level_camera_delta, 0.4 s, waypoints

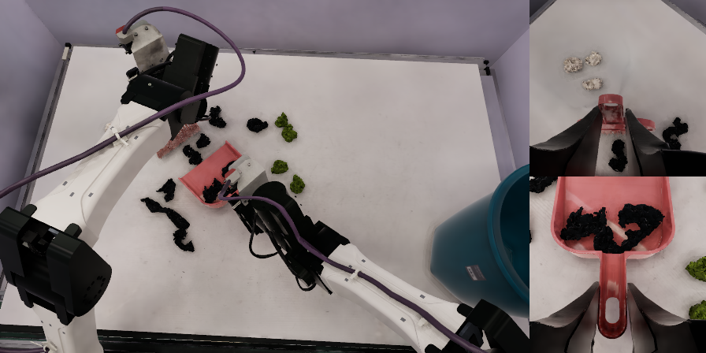R -35 689 189, -55 57 61, 74 0 67, 25. L -219 594 386, -60 51 62, 74 6 67, 21. Camera 763, 0 94 34, 100 -1 0

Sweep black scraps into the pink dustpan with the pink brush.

R502516498499500499475 L518502484507499498479
